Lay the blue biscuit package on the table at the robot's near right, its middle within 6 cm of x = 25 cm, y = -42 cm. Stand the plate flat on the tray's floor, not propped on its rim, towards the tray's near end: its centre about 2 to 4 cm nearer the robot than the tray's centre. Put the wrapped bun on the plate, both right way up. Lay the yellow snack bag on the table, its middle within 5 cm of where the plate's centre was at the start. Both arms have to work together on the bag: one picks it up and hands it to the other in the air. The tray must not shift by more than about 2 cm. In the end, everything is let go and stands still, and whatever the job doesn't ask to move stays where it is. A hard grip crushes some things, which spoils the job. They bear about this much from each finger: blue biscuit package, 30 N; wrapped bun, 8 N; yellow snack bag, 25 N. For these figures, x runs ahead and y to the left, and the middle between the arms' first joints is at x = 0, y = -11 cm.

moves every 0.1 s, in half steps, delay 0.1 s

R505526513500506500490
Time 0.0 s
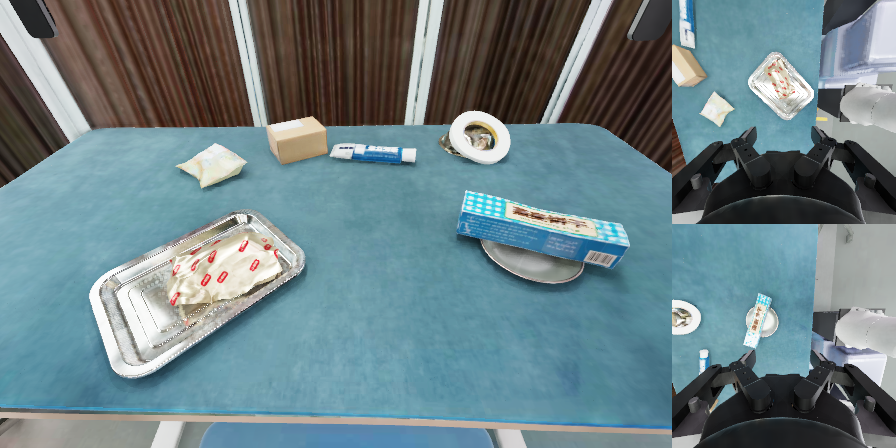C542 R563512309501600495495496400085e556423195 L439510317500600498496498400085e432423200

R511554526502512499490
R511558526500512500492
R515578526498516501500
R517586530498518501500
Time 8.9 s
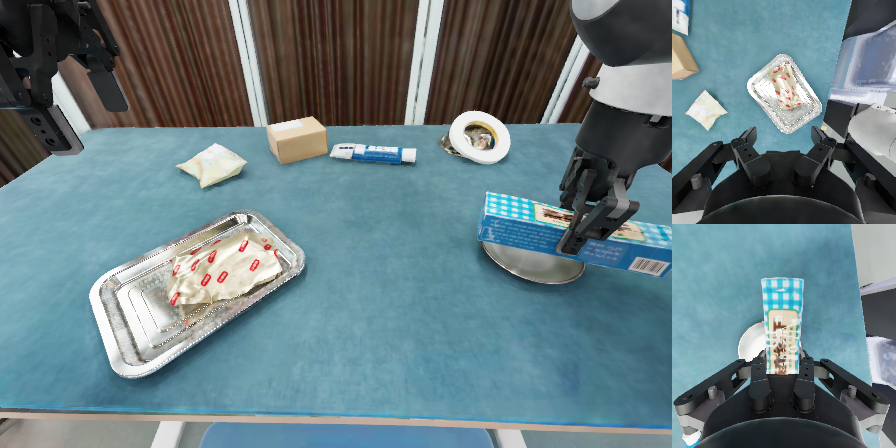C542 R574566319499600495464495407041e561418246 L448529319499600500511500401085e435420209

R500470394498500505500 L552598500498476496500
R499470399498500505500 L552598500498476496500
R498476412 L554598499499476498500
R497482424500500504500 L554600499497476499500
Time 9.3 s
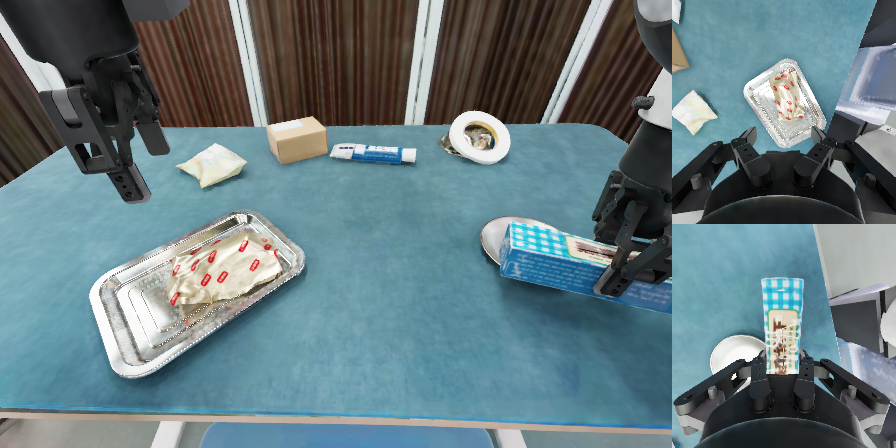C542 R575566304498600491464490407041e560416235 L454542319499600501522501402085e437417220

R496488432 L553598498497476497500
R496502450 L551596498497476497500
R498510464 L547588498497478497500
R498510479 L539574499497482497500
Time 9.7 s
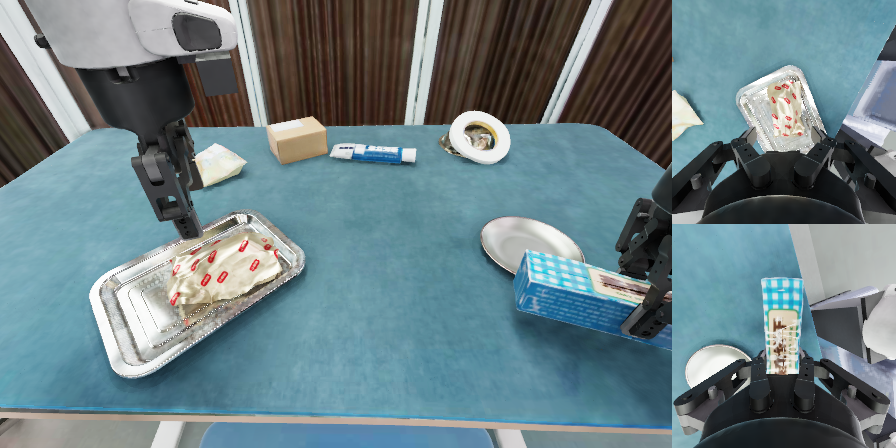C542 R575567293496599488464487408041e559416230 L461554320499600501532501405085e439416233

R499518492506498500500 L526550500497488499500
R500524500506498500500 L514530503499492498500
R501528502508498499500 L507514506
R502520504506500500500 L502506506
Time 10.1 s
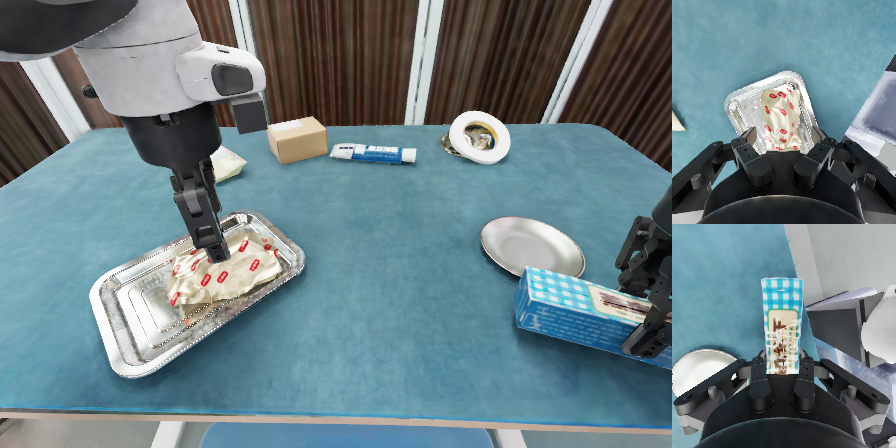C542 R575571291496599487464487408041e560416233 L465561319500600500537500407085e440416242

R500516506506500500500 L502504506
R499512509506500500500 L502504504
R500512511508500499500 L502504504
R500512511506500500500 L501506502
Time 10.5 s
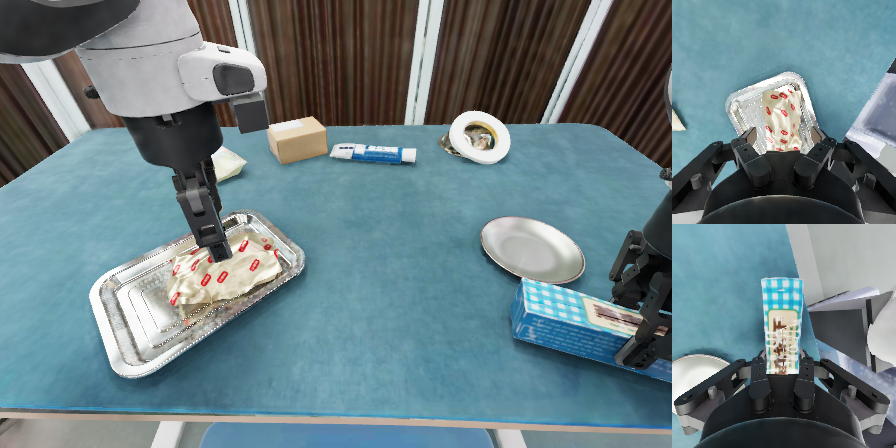C542 R575575290496599487464487408041e562416239 L465561319500600500538500407085e441416242

R498512510506500500500 L501504502
R498510510506500500500
R498504510506500500500
R498500512
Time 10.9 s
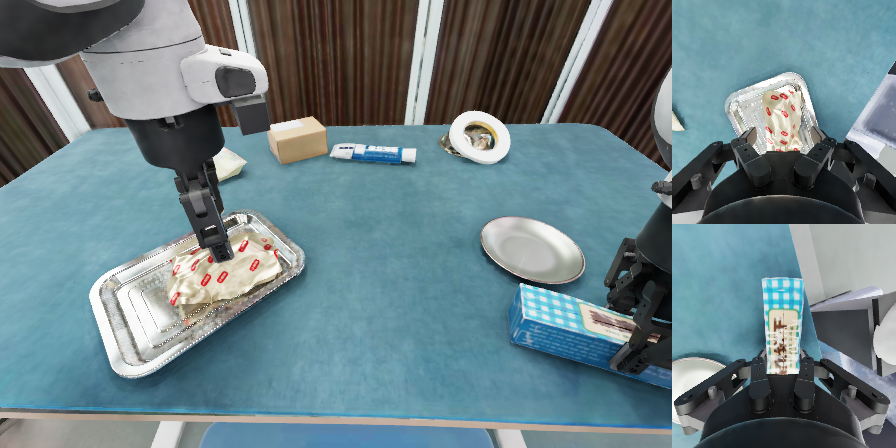C542 R575577290496599488464487407041e562417243 L465562320500600500538500408085e441417243

R498500512
R498498512
R498498512
R498498512
R498498512
R498498512
R498498512504500500527
R498498512504500500527
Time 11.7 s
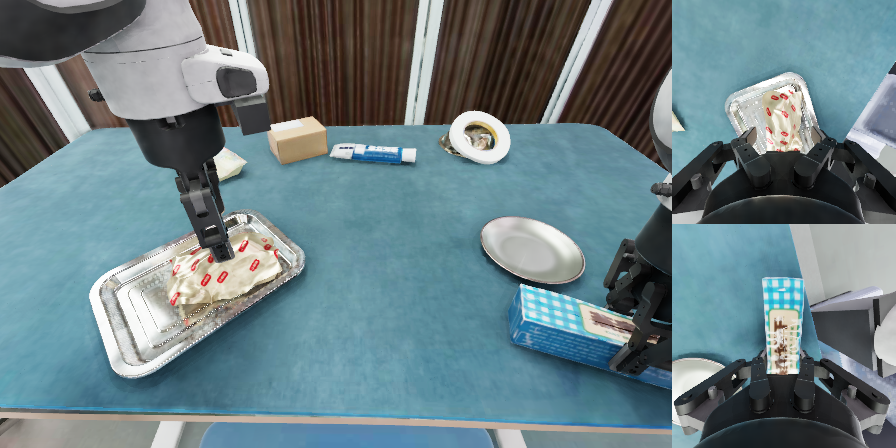C542 R575577290496599488465487407042e563417243 L465562320500600500538500408085e441417243

R498498512504500500525
R498496510504502500516
R497494508503502501507
R496494506
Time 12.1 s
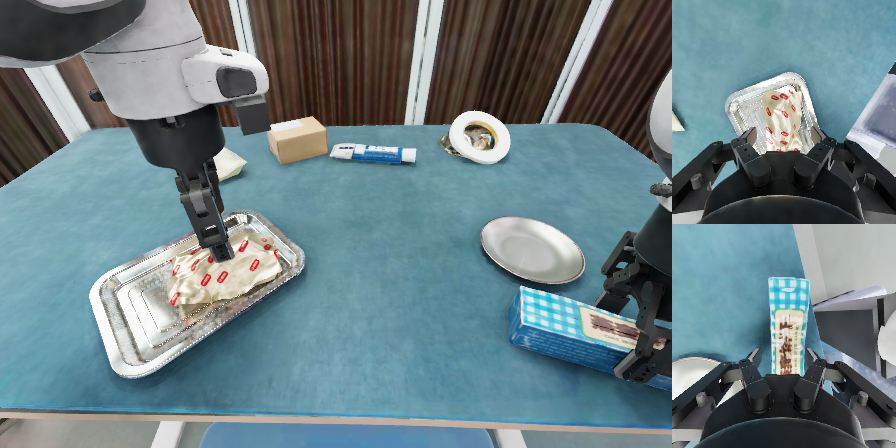C542 R575578291497599489465489407068e563417244 L465562320500600500538500408085e441417243

R497496503
R499496503
R499496503
R501496502
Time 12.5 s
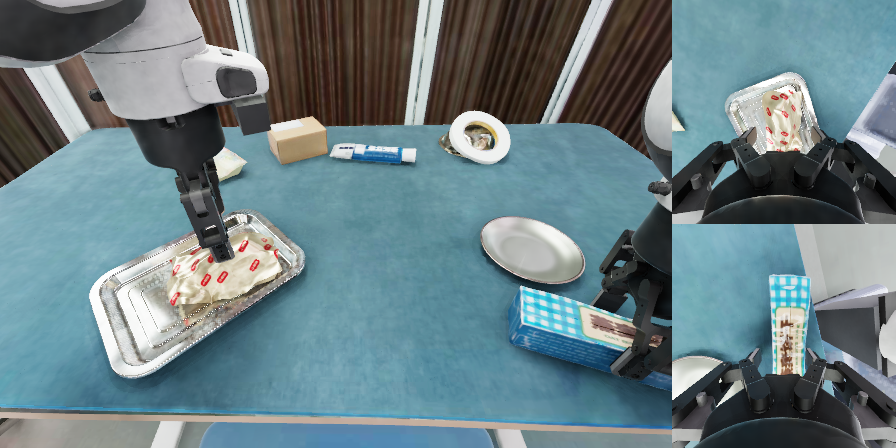C542 R575578292496599490464489407068e563417244 L465562320500600500538500408085e441417243

hold
hold
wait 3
R498500496
R498500496
